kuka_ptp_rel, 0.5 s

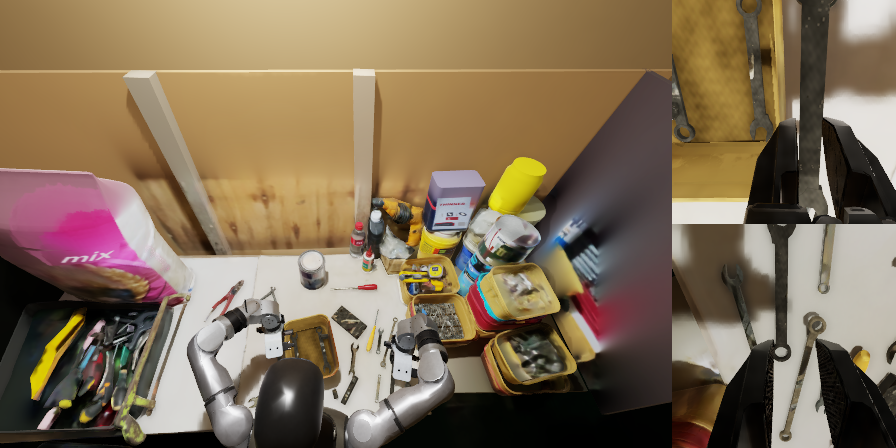R joints -106 -80 119 19 -20 -74 37, 204 -263 119, -18 2 -98, 17 99 -1, 22. L joints -107 56 -111 10 -11 -40 -65, 248 114 115, -16 -5 -99, -22 97 -1, 13. Camera -50 -61 1051, 66 0 -75, 3 -100 2

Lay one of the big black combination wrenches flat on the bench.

R: GRIP(21.2)
L: PTP_REL {A1 1.63, A2 5.65, A3 -0.58, A4 1.23, A5 4.64, A6 -7.22, A7 2.11}
L: GRIP(0.4)
